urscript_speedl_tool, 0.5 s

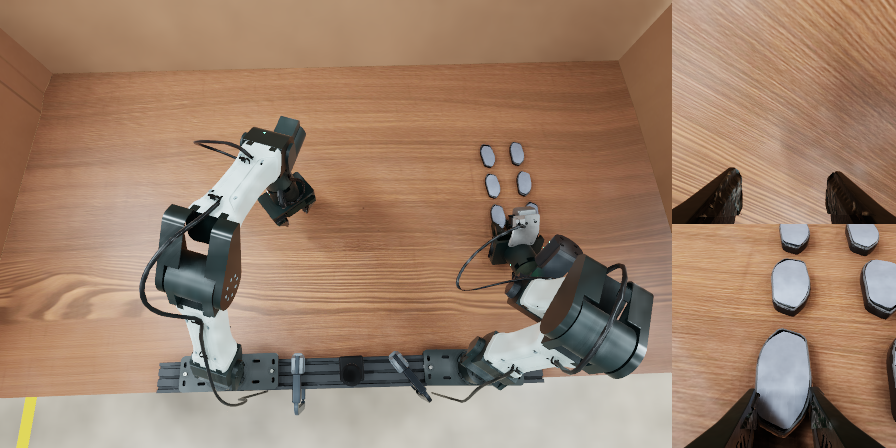R 347 889 292, -10 52 85, 99 1 10, 30. L -121 832 303, 10 98 -15, 80 1 60, 40. Camera 903, -4 95 32, 100 4 0

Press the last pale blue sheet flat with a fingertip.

speedl(in_tool([0.000, 0.000, 0.000, 0.00, 0.00, 0.00]), a=5) # right
rq_move(188) # right
speedl(in_tool([0.000, 0.000, 0.000, 0.00, 0.00, 0.00]), a=5) # left
rq_move(146) # left
